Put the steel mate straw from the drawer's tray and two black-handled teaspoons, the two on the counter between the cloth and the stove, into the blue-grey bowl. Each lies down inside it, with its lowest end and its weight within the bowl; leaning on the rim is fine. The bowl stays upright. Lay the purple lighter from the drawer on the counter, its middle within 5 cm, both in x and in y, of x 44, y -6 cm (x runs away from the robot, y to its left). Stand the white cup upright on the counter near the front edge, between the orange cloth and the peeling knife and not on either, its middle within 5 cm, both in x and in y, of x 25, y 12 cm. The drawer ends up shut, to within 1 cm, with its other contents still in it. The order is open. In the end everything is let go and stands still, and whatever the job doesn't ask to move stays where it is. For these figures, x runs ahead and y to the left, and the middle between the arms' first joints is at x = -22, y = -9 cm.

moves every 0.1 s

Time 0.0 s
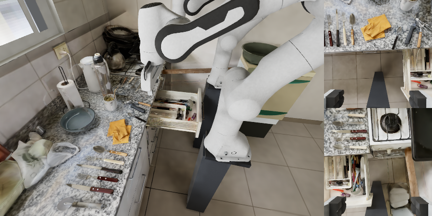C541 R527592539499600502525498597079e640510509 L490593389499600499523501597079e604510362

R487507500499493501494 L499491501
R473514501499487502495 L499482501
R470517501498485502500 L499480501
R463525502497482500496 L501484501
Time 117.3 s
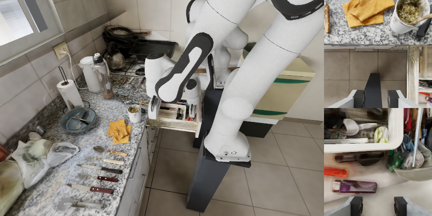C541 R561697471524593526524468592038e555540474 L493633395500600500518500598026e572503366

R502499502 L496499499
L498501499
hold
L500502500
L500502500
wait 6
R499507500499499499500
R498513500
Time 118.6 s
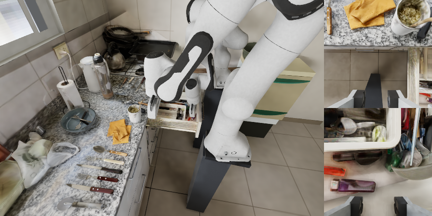C541 R561697471524593526524468592038e555540474 L492633395500600500517500598026e572503366

R497519501
R497523501499498499500
R497526500499497499500
R497528500499497499500
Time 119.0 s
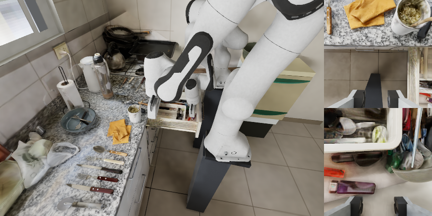C541 R561698471525593526523469592038e554541474 L492633395500600500517500598026e572503366

R497528500499497499500
R497526499
R497525499
R497523499
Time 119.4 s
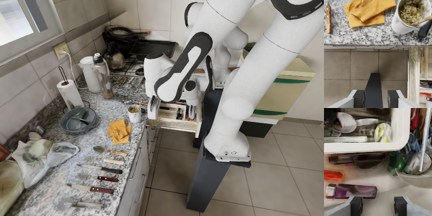C541 R561701472525593526522469592038e552544473 L493633395500600500517500598026e572503366

R498523499
R498522499
R498522499
R498521499
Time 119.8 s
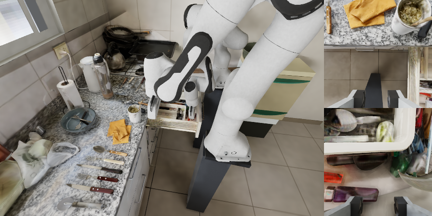C541 R561703472525593525522469592038e552546472 L492633395500600500517500598026e572503366

R498519499
R498518499
R498517499
R498516499
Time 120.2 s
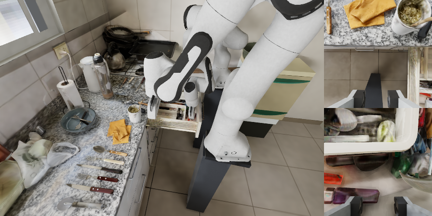C541 R561704471525593525522469592038e551547472 L492633395500600500517500598026e572503366

R498516499
R499515500
R501512500
R502508500
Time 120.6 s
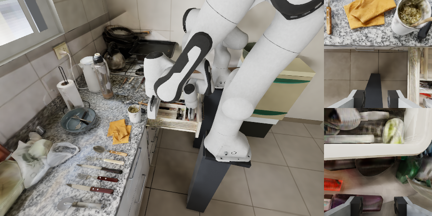C541 R560707471525594525521469593038e550550470 L492633395500600500517500598026e572503366

R501503500
R500500500
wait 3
R503501498499497499500
R505502496497494498500
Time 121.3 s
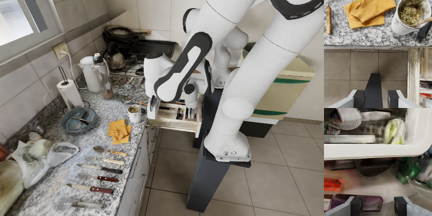C541 R560707471524594525519470593038e550550470 L492633395500600500517500598026e572503366

R508502493496492498500
R510503492496491497500
R512503493497493497500
R513503494498495498500
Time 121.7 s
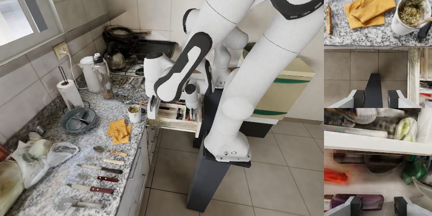C541 R561707470523594524511473596038e551551470 L492633395500600500517500598026e572503366

R514503495499498498500
R516503495
R515503497
R514502498
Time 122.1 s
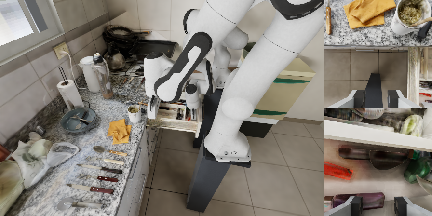C541 R562707469523594524509474596038e551551469 L492633395500600500517500598026e572503366

R509496499
R504489501
R500483502
R496476502
R496476502500501498528
R497476502500501498528
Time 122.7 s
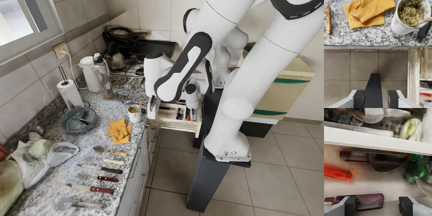C541 R560707469523594523508474596058e551550470 L492633395500600500518500598026e572503366

R499478502501501498516
R502480501
R504481501
R504481500
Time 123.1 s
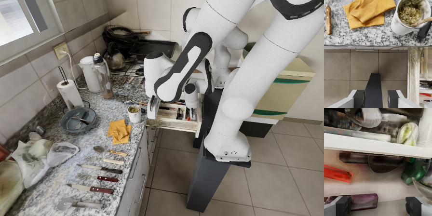C541 R560706469524594524508473596066e550549471 L492633395500600500518500598026e572503366

R502483493496504500500
R498487486492506502500
R496493482489507503512
R496499480488507504512
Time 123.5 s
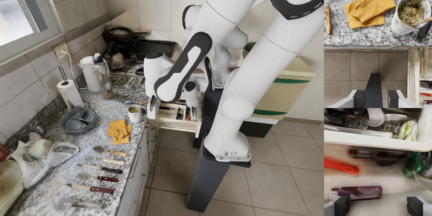C541 R561703467525595518511479597073e550547474 L492633395500600500518500598026e572503366

R498504483491506503509
R499507487493505503500
R500511490496505502500
R501515492497504502500
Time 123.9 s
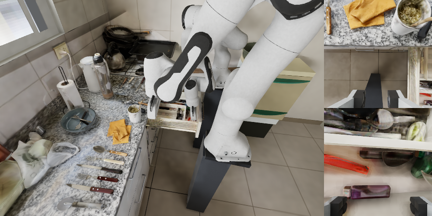C541 R560703464523596512513485598077e549547475 L492633395500600500518500598026e572503366

R502517493498504501500
R501519493498504501500
R500520492498504501500
R499521491498504502500
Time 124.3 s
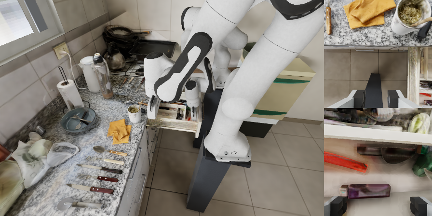C541 R562704464524596511514485598077e548549474 L492633395500600500518500598026e572503366

R497519491498504502500
R497517491499503502500
R496514492499503502500
R495513491499503502500
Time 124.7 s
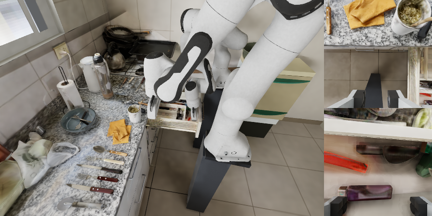C541 R562706464525596511514485598077e547551474 L492633395500600500518500598026e572503366

R495512492499503503500
R496512492499503502500
R497511493499503502500
R498509496
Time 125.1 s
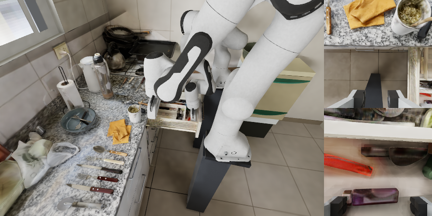C541 R561708462523597509516487598077e547552472 L492633395500600500518500598026e572503366

R499506498
R498502501
R499501503
R499501503
